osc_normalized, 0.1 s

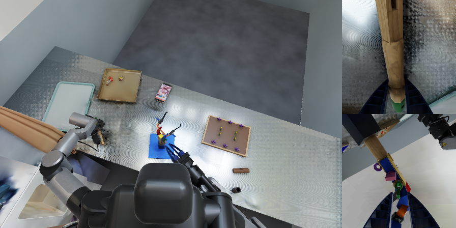R 313 -41 196, 73 68 0, -59 63 51, 23. L 482 434 15, 25 11 -96, -41 91 0, 24. Camera 30 -36 1193, 43 -1 -90, 1 -100 2

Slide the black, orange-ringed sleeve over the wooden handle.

[0.000, 0.000, 0.000, 0.000, 0.000, 0.000, 0.59, 0.001, -0.001, 0.035, 0.000, 0.000, 0.000, 1.00]
